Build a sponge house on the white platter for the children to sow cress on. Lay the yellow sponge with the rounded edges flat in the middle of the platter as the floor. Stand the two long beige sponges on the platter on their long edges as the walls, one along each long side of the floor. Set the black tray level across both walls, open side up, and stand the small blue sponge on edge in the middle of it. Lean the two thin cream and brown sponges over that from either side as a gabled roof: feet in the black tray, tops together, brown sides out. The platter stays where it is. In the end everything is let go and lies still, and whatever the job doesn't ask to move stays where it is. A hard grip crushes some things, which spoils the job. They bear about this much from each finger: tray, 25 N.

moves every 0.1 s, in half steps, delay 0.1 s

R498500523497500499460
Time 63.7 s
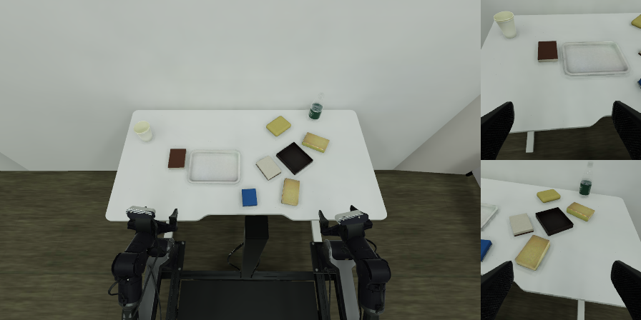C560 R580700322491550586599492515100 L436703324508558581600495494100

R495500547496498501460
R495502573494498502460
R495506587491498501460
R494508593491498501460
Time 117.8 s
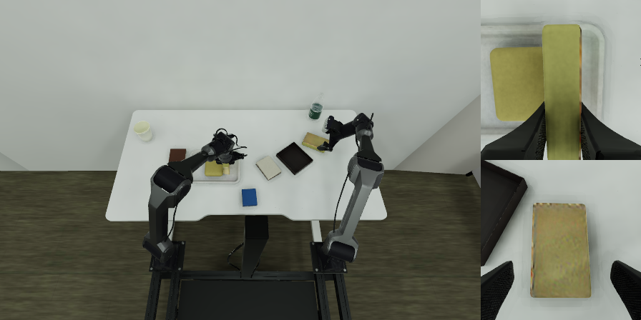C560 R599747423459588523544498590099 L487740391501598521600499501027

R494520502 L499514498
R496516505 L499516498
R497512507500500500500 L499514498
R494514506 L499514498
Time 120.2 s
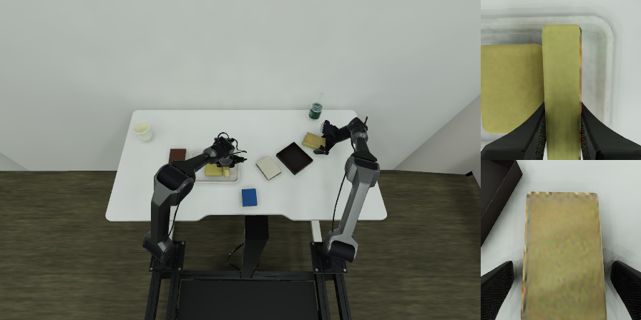C560 R597756423457588520543501590099 L487747391501598521600499501027

R500500500498498501460 L499500498498502501533
R501498502500500500460 L499500498500502500526
R502496499500500500460 L499498498500500500507
R502496499500500500460
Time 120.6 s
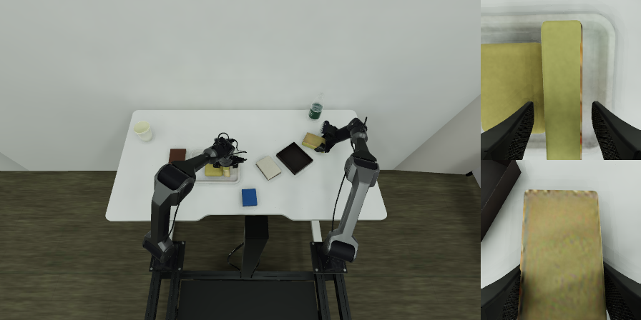C560 R598757423457588520543501590067 L487748390500598520600500501058

R500496500500500500460 L501494502
R500496500500500500460 L501494502
R502472499502500499490 L502474499
R502450499503502498490 L501454494
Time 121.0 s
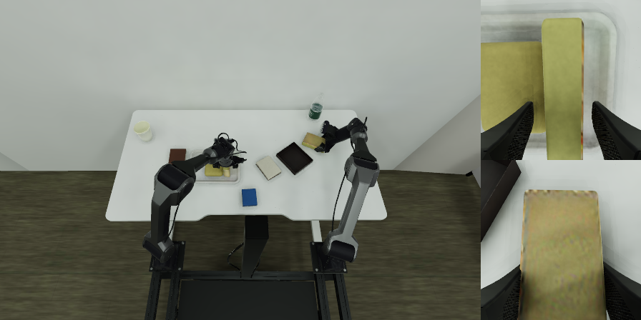C560 R597756423457588520543501590066 L487748390500598520600500501059

R496436498503504498490 L503430493501500497500
R492434498503506498490 L503414493
R462452494497510507490 L512424507504498488500
R435466493490514514490 L517436518504494481500
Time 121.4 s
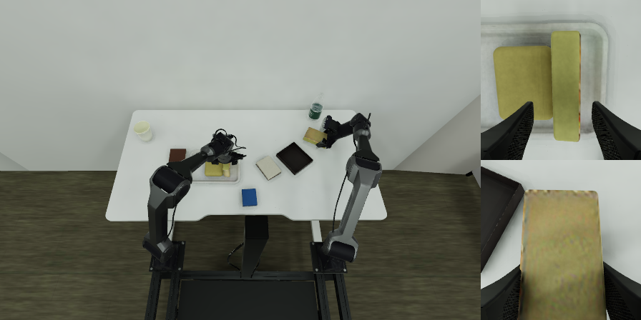C560 R597747424458588523546498589066 L486738390500598521600499501059

R440480492490514514490 L517458518505494482500
R429482494488516518490 L519464528506494479500
R423482496489518519490 L522464536507492474500
R421482497488520522490 L526462543510492472500
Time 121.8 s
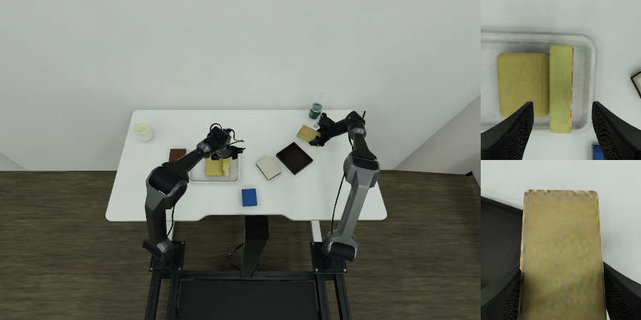C560 R586743423453585522552507585066 L488732393508597522599491505059

R415484499488520522490 L529464548511492469500
R413484500488522522490 L530466552511492469500
R420486502490522521490 L529470551512492471500
R418486504488522522490 L530474552512492471500
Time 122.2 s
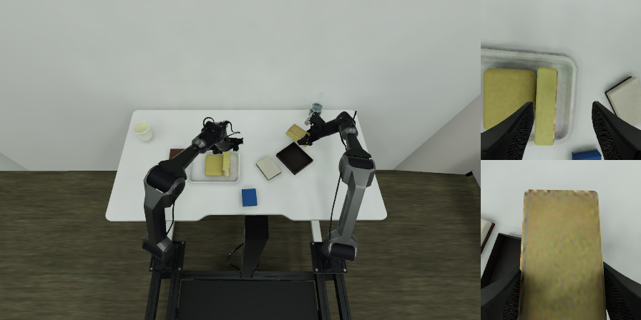C560 R572741422444581520559522578066 L491727400521594527597476510059

R416484503488522522490 L531476554511490469500
R420486502487520520490 L530476552510490472500
R417484502487522520490 L528474553510490472500
R416484503487522520490 L529474555511490469500
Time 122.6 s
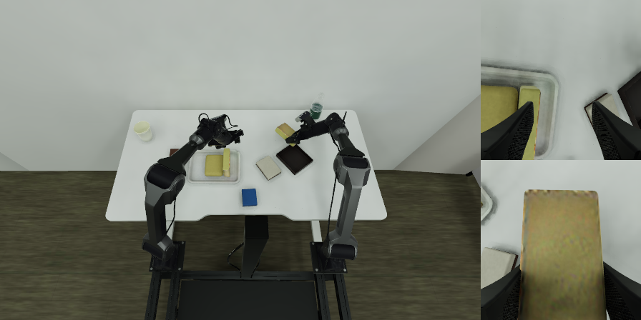C560 R558739422437575519563535569066 L494724407532589533591462514059

R420486502487522520490 L528476553512490471500
R420486502488522522490 L529476555512490471500
R417484502487522523490 L529474558512490471500
R423484503487520520490 L528474556512490471500
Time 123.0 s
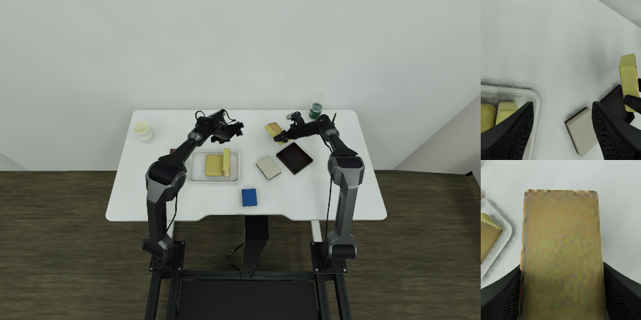C560 R544737422431569521565548558066 L497722415543582539584448517059

R420484502487520520490 L528478556511490473500
R421486504487522520490 L526480554511490476500
R427488503488520518490 L526482550509490477500
R450490504492516513490 L520484537508494483500
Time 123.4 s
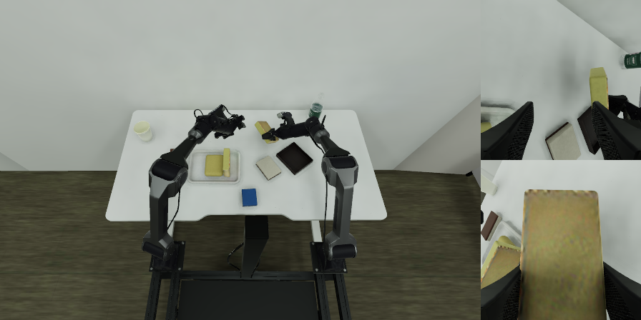C560 R531735422425563523565560547066 L501721423550574545575437519059

R459492503492514510490 L517490529507496488500
R465494502492512510490 L517494525506496491500
R468496502492512510490 L517498522506498494500
R469496501494510509490 L515498519506498494500
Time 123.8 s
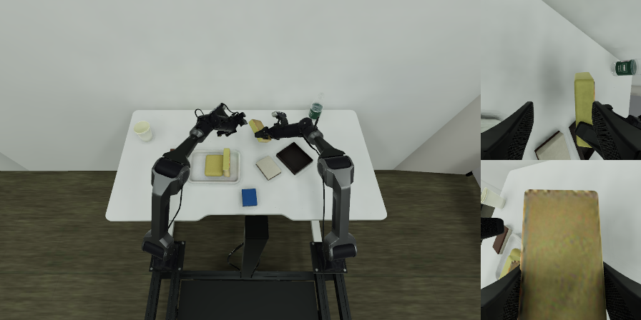C560 R523733422423559525563566540066 L503721427553571547572433520059

R477500501494508506490 L515496516506498494500
R481502500496508505490 L514492514504498495500
R484504501495506503490 L516492513504500495500
R484504501497506502490 L517492511504500495500
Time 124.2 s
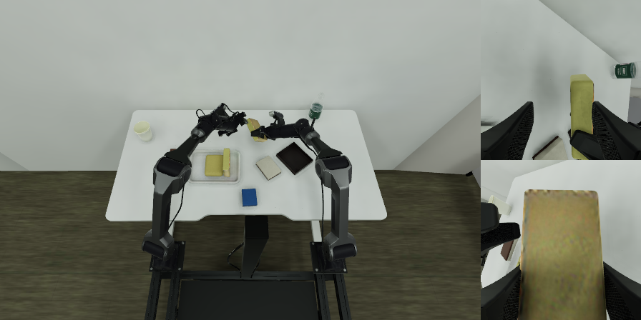C560 R519732422422556526562570536066 L503722429553570548571432520059

R482502502497506502490 L516494509504500495500
R485504503497506502490 L516494509
R492504503 L514490507504500495500
R498506504 L513488506
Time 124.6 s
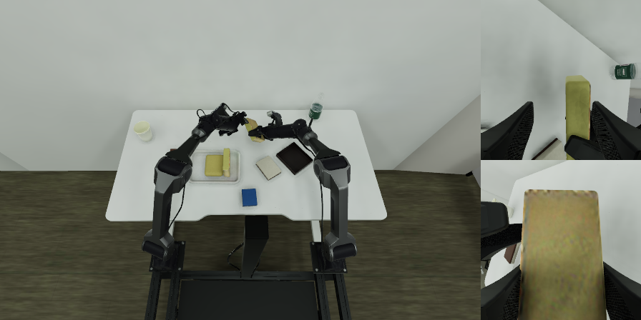C560 R517732422421555527561572533066 L504723430554569548570432520059

R501506504 L513488506
R501506504 L512488507
R501506504 L512488507
R501506502 L509490503
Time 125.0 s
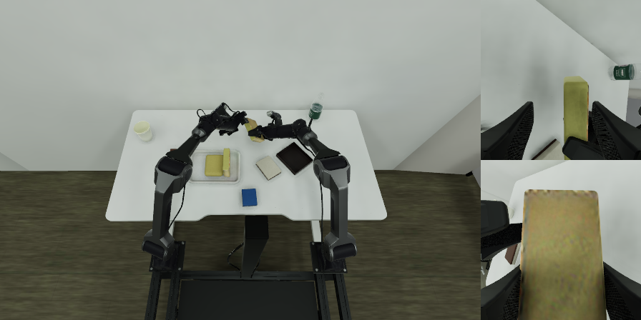C560 R516732422421555527562572532066 L504723430554569548569431520059

R500504500 L507494500
L504498499
R499504498
hold
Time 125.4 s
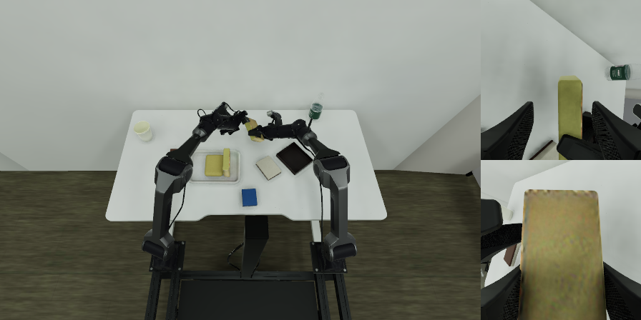C560 R516732422422555528562572532066 L505722431555568549569430519059

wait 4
L507500503499500503500
L511498505
L512500504498498504500
L510508501495498503500
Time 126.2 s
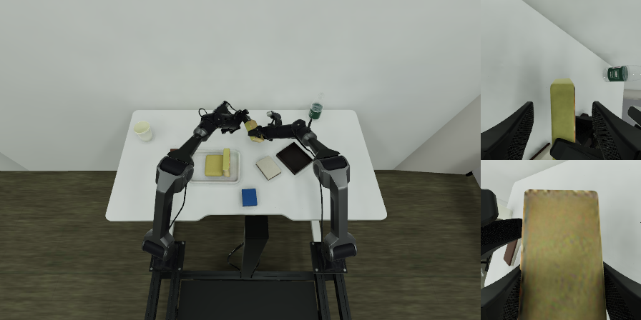C560 R516733422422556528562572532066 L507721432555567550569430518059

L508514502493500504500
L506516501495500503500
L506518501
L505518504
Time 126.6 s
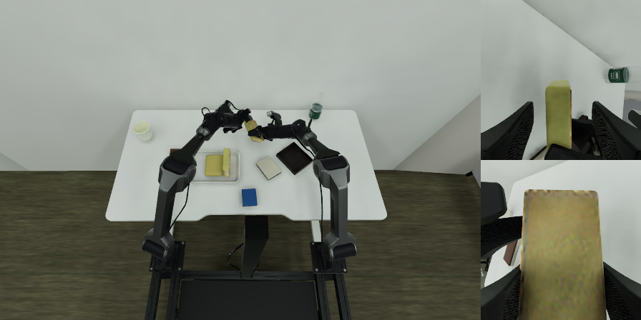C560 R516733422422556528562572532066 L509722433554568550569430520059

L505516504
L505514504
L505516504
L505514504
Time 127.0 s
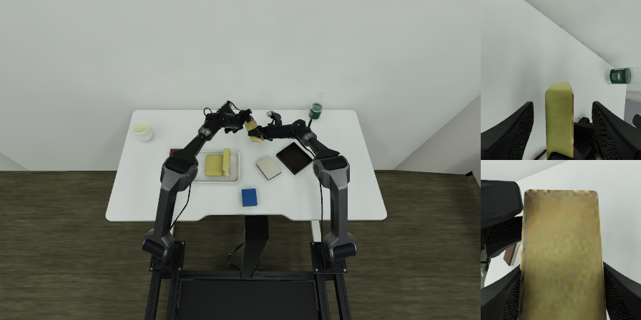C560 R516733422422556528562572532066 L510724434554568550569430520059

L507516503
L507516503
L507516503
L505516504
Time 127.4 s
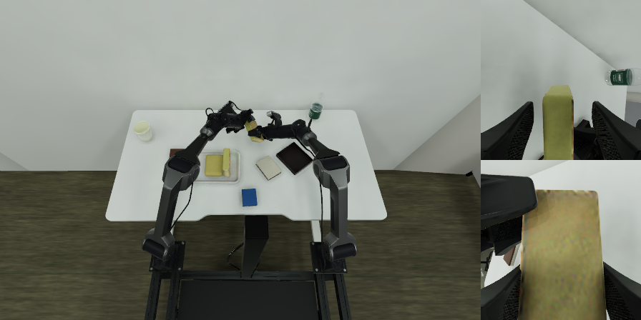C560 R516733422422556528562572532066 L512725436554568550569430520059

L505518504
L504516502
L502512499
L499510496
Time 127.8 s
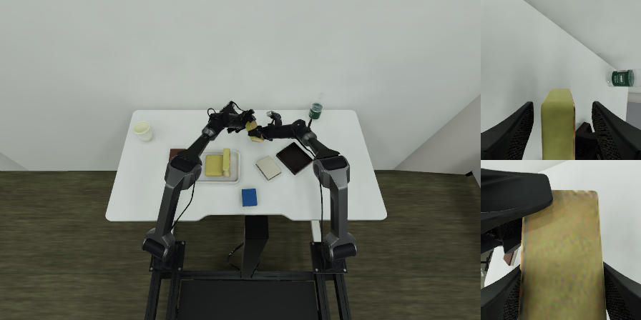C560 R516733422422556528562572532066 L513727437554568550569430520059

L498506497
L497506495
L497506495
L497506495
L498506497
L498504497
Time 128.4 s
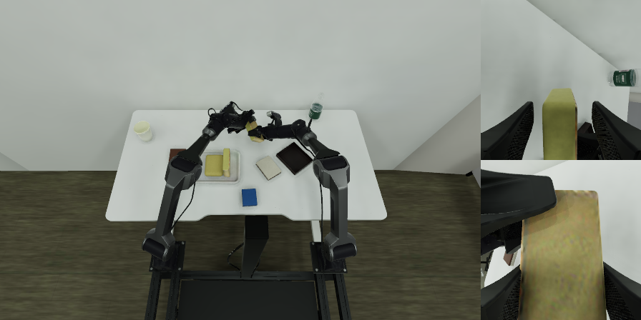C560 R516733422422556528562572532066 L513728437554568549569431520059

hold
hold
hold
L500500500500500500460
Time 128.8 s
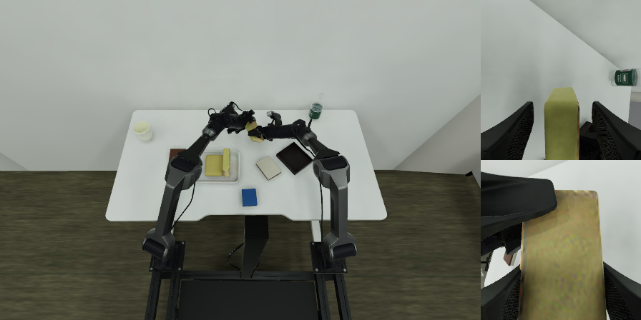C560 R516733422422556528562572532066 L513728437553569549570431521059

L500500500500500500460
L500500500500500500460
L500500500500500500473
L500500500500500500475
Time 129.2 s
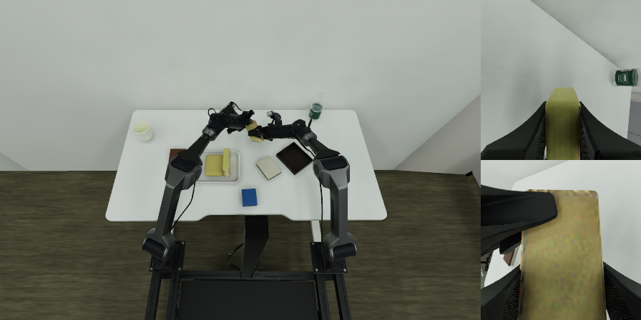C560 R516733422422556528562572532066 L512728437553569549570431521026

L500500500500500500476
L500500500500500500476
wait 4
R500500500500500500534
R500500500500500500534
R500500500500500500528
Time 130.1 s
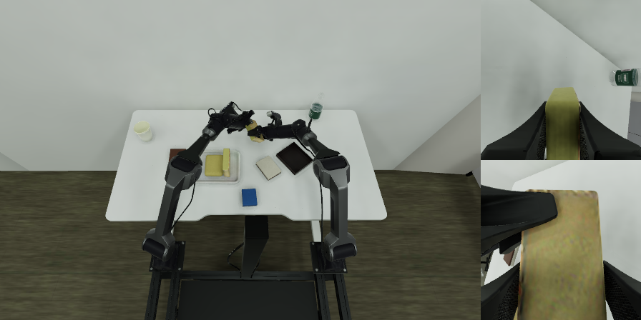C560 R516733422422556528562572532082 L513728437553569549570432521025

R500500500500500500508
hold
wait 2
R520488494 L491504504
R538476489 L479510509
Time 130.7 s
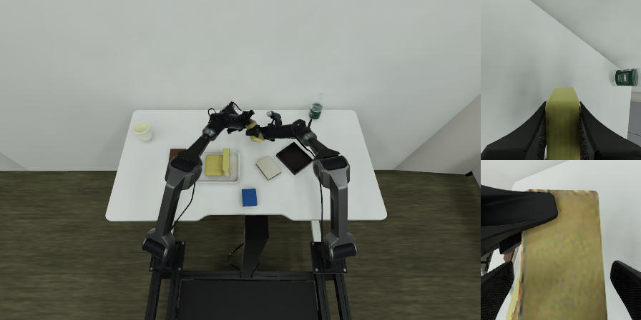C560 R516733422422556527562572532099 L513728437553569549570432521025

R554466484503498498500 L456500495498504508490
R568458484507498496500 L436486480494506516490
R579472481508494487500 L423472467492508520490
R582488479510490479500 L420458462494510523490
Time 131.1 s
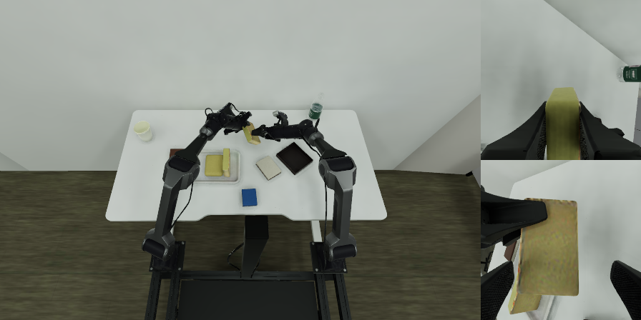C560 R524729420423556529563571532099 L508729434551573545574436521025

R579500479511490476500 L424462464495512525490
R581506480511488473500 L423470460493512526490
R582508479510488472500 L421478454492512527490
R579508481510488472500 L422482455492510527490
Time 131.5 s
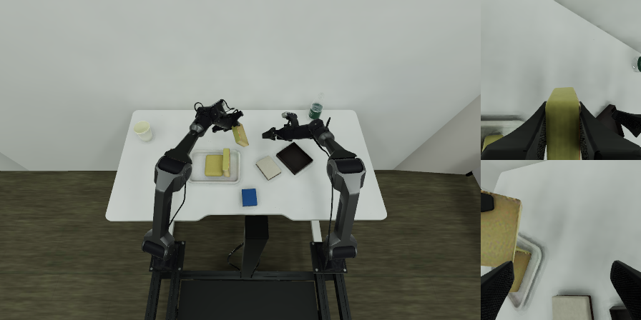C560 R537730418429564529570560539099 L496722428544581539582446518025

R582510482510488472500 L421486456493510529490
R584512483512486471500 L417492454493510529490
R578512484511488473500 L425496459493510526490
R581512485510488472500 L423508460493512529490
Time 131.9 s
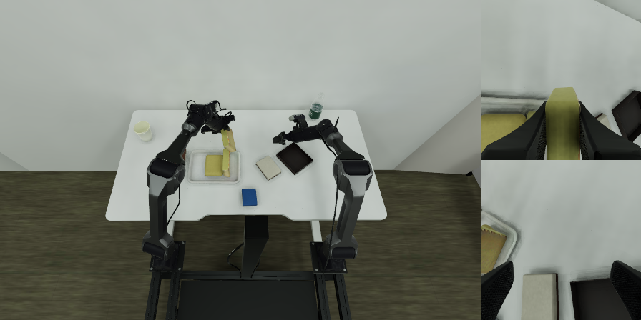C560 R549733415438573528575547546099 L485720420534588532590460515025

R585514484511488469500 L420516459492512532490
R578512487510490472500 L428518464493510529490
R580514490510490472500 L429526465493510529490
R584516493511490469500 L426534465493510529490
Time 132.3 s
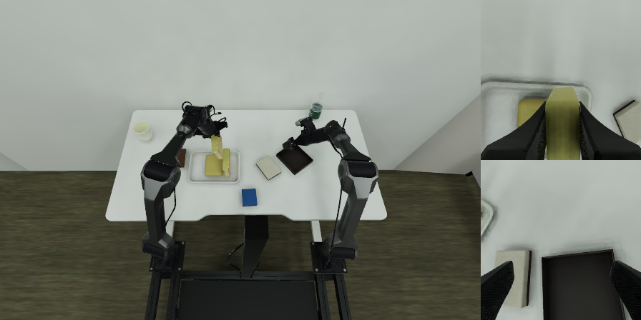C560 R560737413447580527578534553099 L474722413521594526596475511025

R579514493512492471500 L433536468494510528490
R569514495510492475500 L439538473495510525490
R557512499508494480500 L446536480497508521490
R548510500508494483500 L452532486499508517490
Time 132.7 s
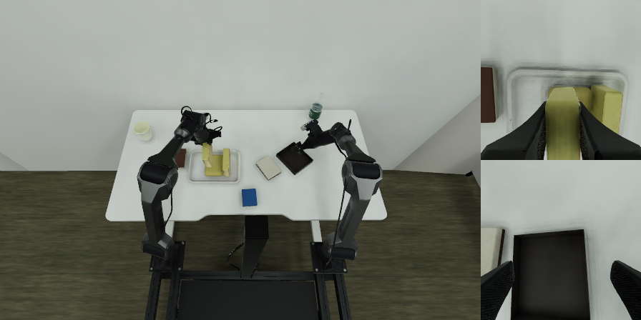C560 R571740411456585529578520559099 L465729407509598520599490506026

R540510500507496486500 L460528490500506514490
R529504500505498489500 L472516497502504511490
R522506500504500492500 L479514502503502505490
R516508502503500493500 L483514504502502503490
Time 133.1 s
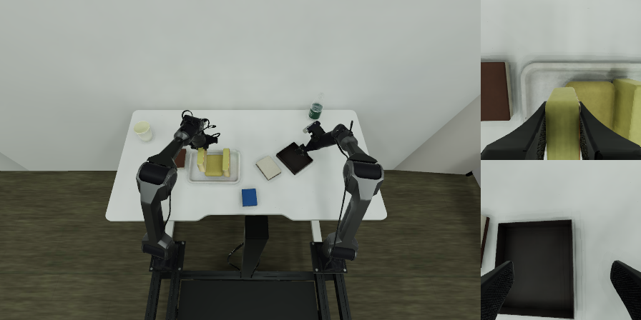C560 R575742411460587530578514561099 L460733404502598518600497503026

R516510502501500494500 L485516503
R514510503 L487516502
R514514503 L487518502502502503490
R514516503501500494500 L487518502
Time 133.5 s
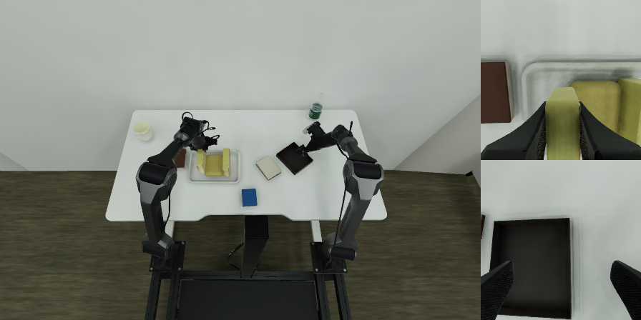C560 R576744411462587530578513562099 L460736404502598519600498502026

R514516503 L487520502
R513512501 L487516502
R512508499 L488510503
R511506498 L491506504
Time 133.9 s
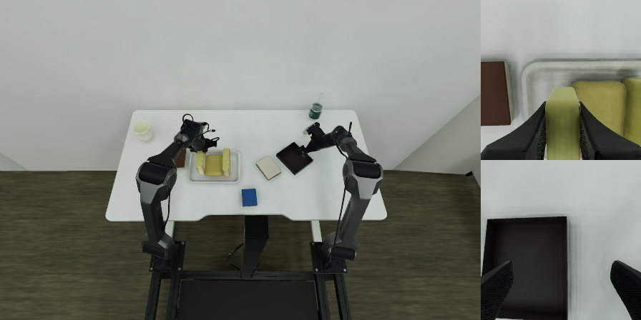C560 R576745412463587531577511562099 L459738404501598519600499502026

R511506498 L491504504
R509504499 L491504504
R509504499 L491504504
R509504499 L492504503
R507504500 L496504501
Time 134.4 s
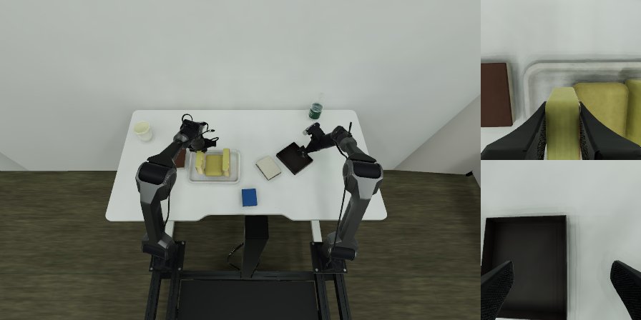C560 R577746412463588531577511562099 L458738404501598520600499501026

R504502499
hold
hold
hold
R498504501500500500460 L501506502499500503490
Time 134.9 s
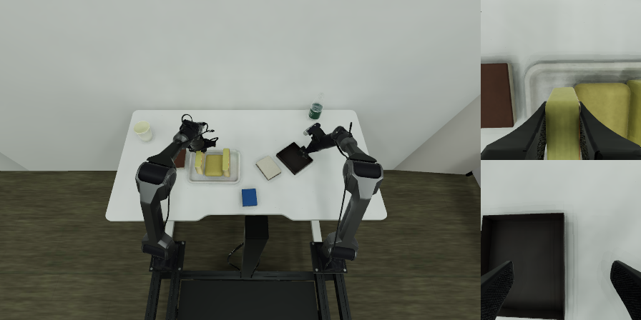C560 R578746412464588531578510562099 L458738404501598520600499501026

R496510501500500500460 L504512502
R494510502500500500460 L502512503499498503490
R494512502500500500467 L504512502
R492514503500500500481 L506514501
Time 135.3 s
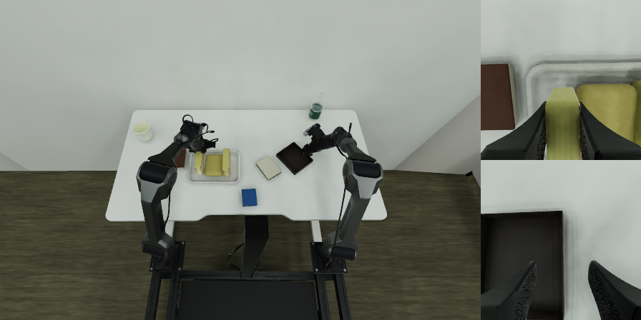C560 R578747412464588531578510562046 L457740405499598519600501501026

R492512503501500502494 L507512500501498502490
R491512504 L507514500
R489512505 L507516500
R489510505 L509514499
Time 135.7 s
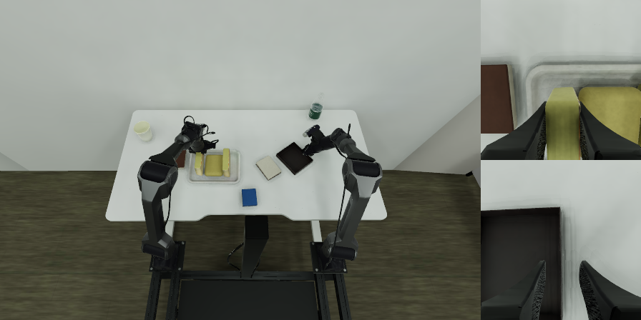C560 R578750412465588531578510561034 L457742405498598519600502502026

R486510504 L509514499
R486510504 L509516499
R486510504 L509514499
R486510504 L509514499
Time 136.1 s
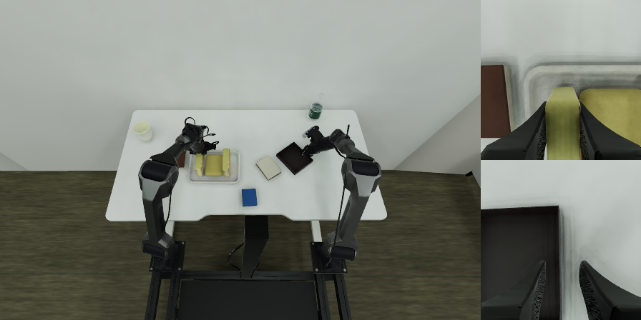C560 R578752412465588531579510561034 L457745405498598519600502502026

R486512504 L509514499
R486510504 L509512499
R488506503 L508508497
R487500502 L508506497
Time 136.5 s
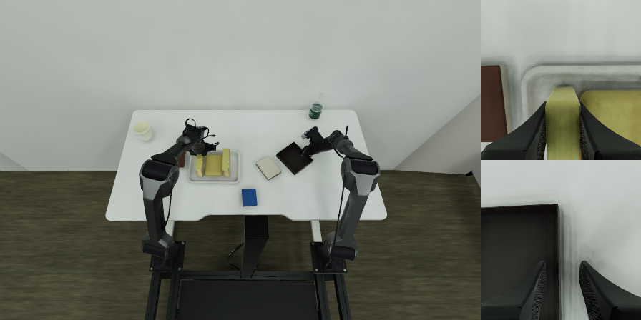C560 R578754413465588531579510561034 L457747405498598520600502502026

R487498502 L508504497
R487498502 L508504497
R489496502 L508504497
R491498501 L508504497
